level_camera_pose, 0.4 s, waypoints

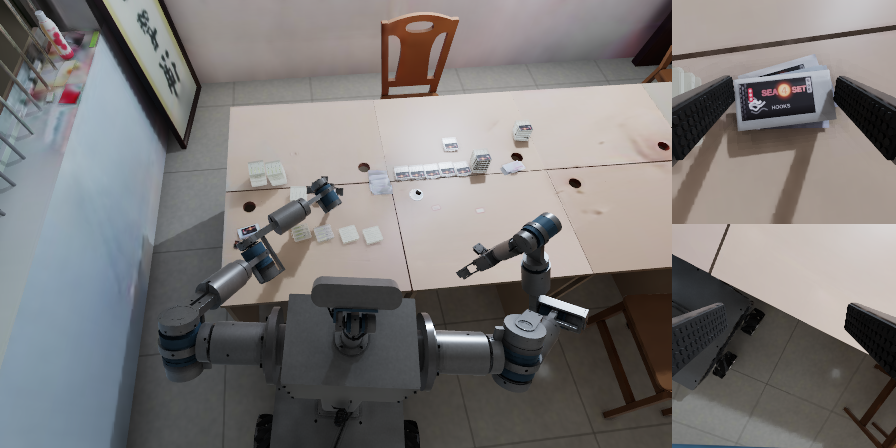R 467 1193 508, -3 97 22, 84 -9 53, 93. L -19 1360 914, 6 87 49, 100 -2 -7, 82. Camera 1388, 1 87 49, 100 -2 0
R617798377497597522584491553093 L495840478506587549600498493082

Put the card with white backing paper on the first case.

R616798377497597523584491554093 L491825471506586550600498492079
